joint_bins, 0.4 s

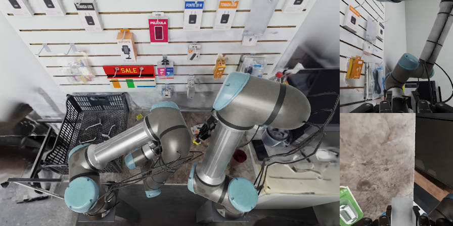R joints 67 -70 128 -105 -67 -104, 333 -190 191, -42 60 -68, -81 10 58, 33. L joints 19 -22 134 -309 -84 -178, 302 -94 347, 40 -86 31, -91 -42 0, 33. Camera -128 -32 1162, 55 0 -83, 0 -100 0

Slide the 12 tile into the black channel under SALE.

135 144 146 48 104 78 0 128 128 128 128 128 128 93
